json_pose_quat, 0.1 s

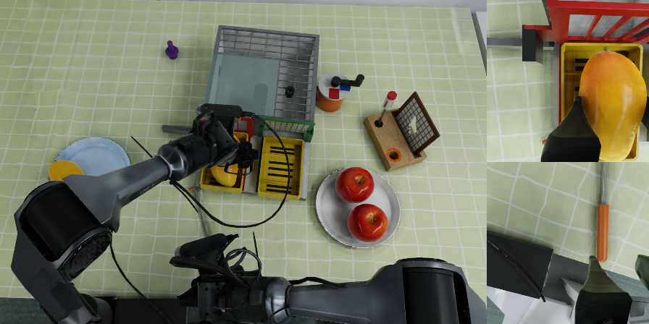R 62 47 79, 16 6 -98, 33 -94 0, 42. L 333 51 69, 32 -4 -95, -8 -100 1, 60. Camera -6 0 850, 38 2 -92, 4 -100 0
{"right": {"position": [0.062, 0.047, 0.079], "rotation": [0.017, -0.982, -0.169, -0.087], "gripper": 0.042}, "left": {"position": [0.333, 0.051, 0.069], "rotation": [0.012, 0.986, -0.040, 0.164], "gripper": 0.060}}

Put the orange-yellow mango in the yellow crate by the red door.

{"right": {"position": [0.062, 0.047, 0.078]}, "left": {"position": [0.333, 0.054, 0.064], "rotation": [0.005, 0.986, -0.038, 0.159], "gripper": 0.050}}
